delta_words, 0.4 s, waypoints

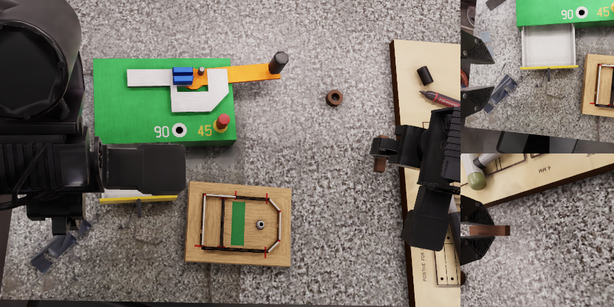R 399 826 220, 5 97 24, -98 0 18, 13. L -72 739 113, 1 100 0, 4 0 -100, 30. Camera 866, 17 96 24, 98 -18 0

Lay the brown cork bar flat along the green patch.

R left 140 up 19 near 68 ccw 5 close 13 L right 0 open 1
